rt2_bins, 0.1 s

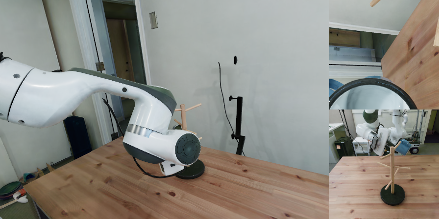R 554 -78 221, 49 80 -34, -13 -32 -94, 8. Camera 64 -542 542, 76 59 -28, 58 -80 -12

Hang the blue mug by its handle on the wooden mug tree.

0 131 126 129 130 119 130 254
